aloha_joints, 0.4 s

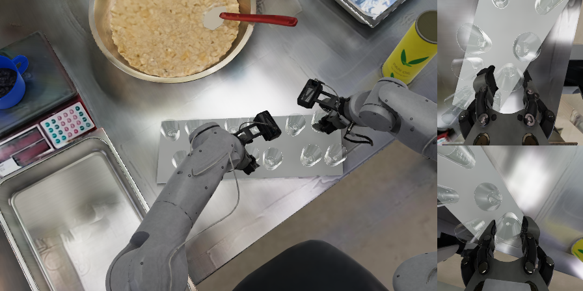R joints -45 -9 39 -99 -14 -11 53, 432 -404 78, 37 20 -91, 48 -88 0, 53. L joints 168 107 -141 -47 -14 -30 -32, 440 -184 78, 0 -42 -91, -100 0 0, 54. Camera 194 53 1194, 27 -16 -95, -51 -86 0
[2.933, 1.870, -2.465, -0.822, -0.239, -0.532, -0.566, 0.45, -0.778, -0.159, 0.681, -1.723, -0.238, -0.190, 0.916, 0.44]

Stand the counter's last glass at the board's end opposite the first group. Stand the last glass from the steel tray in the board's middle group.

[2.972, 1.890, -2.448, -0.779, -0.219, -0.541, -0.548, 0.11, -0.796, -0.171, 0.666, -1.710, -0.262, -0.199, 0.883, 0.10]
